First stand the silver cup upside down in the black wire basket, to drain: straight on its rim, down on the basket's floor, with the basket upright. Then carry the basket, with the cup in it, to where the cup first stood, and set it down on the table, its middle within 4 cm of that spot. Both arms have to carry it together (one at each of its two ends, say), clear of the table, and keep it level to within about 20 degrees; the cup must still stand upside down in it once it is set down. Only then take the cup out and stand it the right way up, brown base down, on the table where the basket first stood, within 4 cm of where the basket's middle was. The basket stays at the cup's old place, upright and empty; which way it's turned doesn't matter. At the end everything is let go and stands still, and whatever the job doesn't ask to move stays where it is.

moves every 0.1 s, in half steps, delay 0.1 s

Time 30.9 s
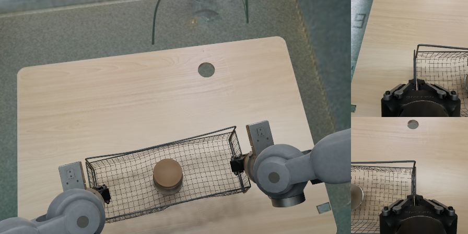C569 R540754320493593535597498523006e620631303 L452752299492593535597500523006e383650234

R500504448 L499508462498506500495
R501514456500504500494 L500518466496506500495
R501522460500504500494 L499526472498506500495
R502526454498504500494 L500532466496506500495
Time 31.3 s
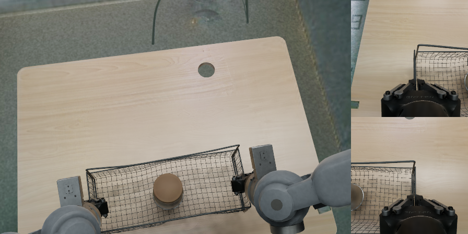C569 R540755311494593535598499518006e621636302 L452753294493593536598500518006e381648230

R500520464 L499526474
R498516471500502500494 L497520477
R498516484e499526494 L498522482
R497516492e501524492 L498522488498502500495
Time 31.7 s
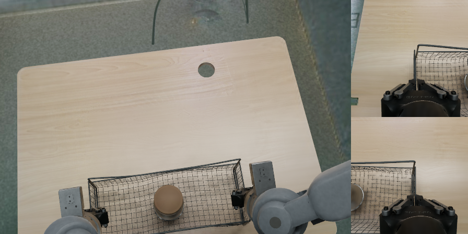C569 R541760304496594535599499515006e619641302 L452758289494593536599500515006e381649229

R499516496 L499520492
R498514498 L499518492
R498516500 L499520492
R498516500 L499520492
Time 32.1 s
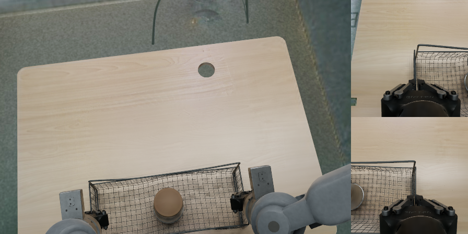C569 R541763303496594534599499514006e619644301 L452761289495593536599500514006e382649229

R500512498 L499516490
R500506500 L501510490
L501508492
R498502502502500500524 L499506492498500500525
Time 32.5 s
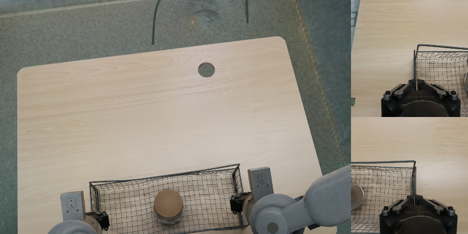C569 R541764302496594534599499514006e618646301 L452763288495593536599500514006e382650229

R498502500502500500524 L499506492498500500525
R502502500500500500519 L497506492498498500520
R506502501500500498506 L493506491498498502506
R508502503 L493506491
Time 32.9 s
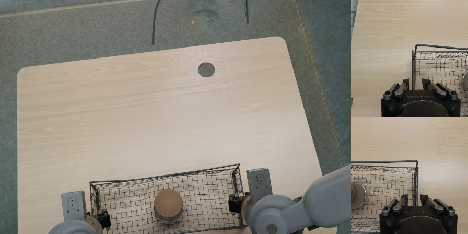C569 R540764302495594535599500515028e618646301 L453763288496593536599499514029e382650229

R506500503 L495504493
R504500500 L497504496
L496502498
hold
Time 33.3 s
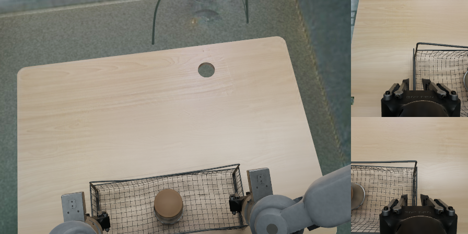C569 R540764302495594535599499515029e618646301 L452763288495594535599500514030e382650229

hold
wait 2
R500482500500500500531 L498472500500500500540
R500464500500500500531 L500446500500500500540
R498444500500500500521 L527420509500504498540
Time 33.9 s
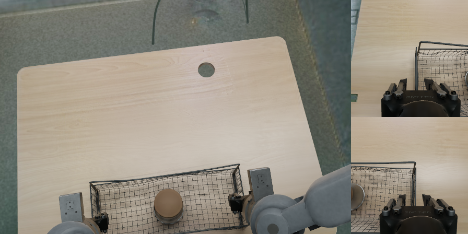C569 R541762302496594535599499515046e618644301 L451761287494594534599501515050e382649229

R496432500500500502506 L549410510498508498533
R494442499e524478489 L569438515498512498521
R496460498e517488490 L581472512496514498510
R496470498 L576488507494514497500e531552546
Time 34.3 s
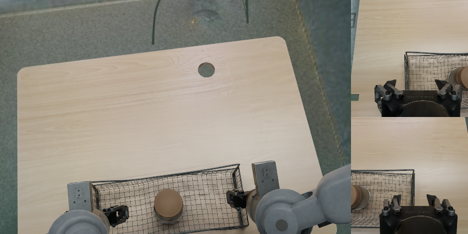C569 R541751303496593535599499515059e622639300 L460748287496595531599501510090e382649233

R496482498 L571490513496514500500e535550545
R498492500 L573496509494512499500
L573496509494512499500
L567494514496512500500
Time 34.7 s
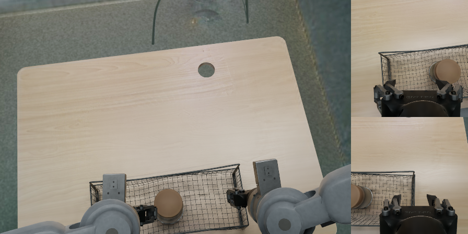C569 R541748303495593535599499515059e623638299 L475747288499596526600500501091e390659243

L563496514496510500500
L553496513496508500500
Re491492507 L543496511498508500500e528496552
Re491490509 L525496509e515482544
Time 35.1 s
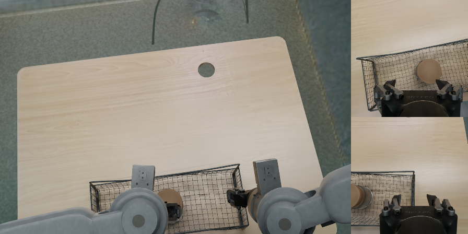C569 R541748302495594535599499515059e623638299 L487747289501597523600500494091e398665253

L519496508500504500500
L522498505498504500500
L523496507
L519496506500504500500e514478536
